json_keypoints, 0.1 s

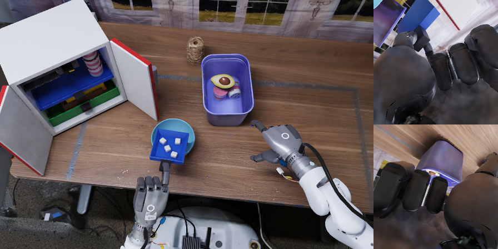R 459 -116 163, 29 25 -92, -95 -5 -31, 91, tips -71 -111 235, -70 -219 234, -22 -139 132, -6 -145 127, 10 -152 120. L 346 159 167, 95 3 -30, 29 7 95, 12, tips -48 158 219, -49 180 220, -24 151 121, -4 154 117, 18 153 117. Camera 25 59 1118, 44 5 -90, 11 -99 0
{"right": {"points": [424.4, -146.3, 273.4, 511.6, -112.9, 179.7, 405.9, -118.5, 145.4], "thumb": [-70.8, -111.4, 235.3], "index": [-69.7, -218.6, 234.2], "middle": [-22.0, -139.4, 132.0], "ring": [-6.1, -144.9, 126.7], "little": [10.4, -152.5, 120.1]}, "left": {"points": [231.3, 154.9, 202.6, 350.5, 159.7, 182.2, 341.0, 157.5, 151.6], "thumb": [-48.4, 157.7, 219.2], "index": [-49.2, 179.7, 220.4], "middle": [-24.2, 150.7, 120.9], "ring": [-4.3, 154.2, 117.2], "little": [17.7, 153.2, 116.9]}}

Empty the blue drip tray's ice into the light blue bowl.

{"right": {"points": [424.5, -146.4, 273.5, 512.8, -112.9, 180.2, 404.9, -118.7, 145.2], "thumb": [-70.6, -111.7, 235.4], "index": [-69.5, -218.0, 234.4], "ring": [-6.1, -144.8, 126.9]}, "left": {"points": [231.4, 154.1, 202.1, 348.6, 158.3, 175.0, 342.6, 156.8, 156.0], "thumb": [-48.4, 157.6, 219.3], "index": [-49.1, 179.5, 220.3], "middle": [-24.2, 150.8, 120.9], "ring": [-4.3, 154.1, 117.2]}}
